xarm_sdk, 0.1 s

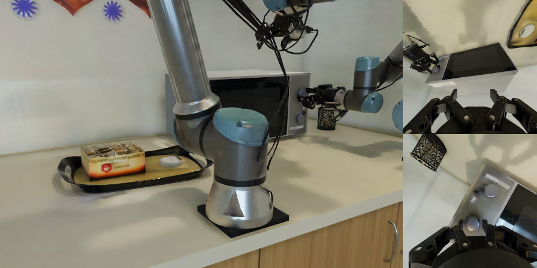R 463 -245 193, 100 7 -1, -6 87 -50, 55. L 370 22 381, 75 -15 -64, 20 98 1, 87. Camera -603 833 372, 85 -47 -23, -49 -87 0
right.set_servo_cartesian([463.3, -244.8, 192.9, -90.8, 60.2, -86.9])
right.set_gripper_position(537)
left.set_servo_cartesian([369.7, 22.4, 381.2, 179.5, 49.9, 168.2])
left.set_gripper_position(844)

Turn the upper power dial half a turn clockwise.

right.set_servo_cartesian([467.1, -245.0, 193.9, -90.4, 60.2, -86.6])
right.set_gripper_position(542)
left.set_servo_cartesian([369.7, 22.4, 381.1, 179.4, 49.9, 168.1])
left.set_gripper_position(847)
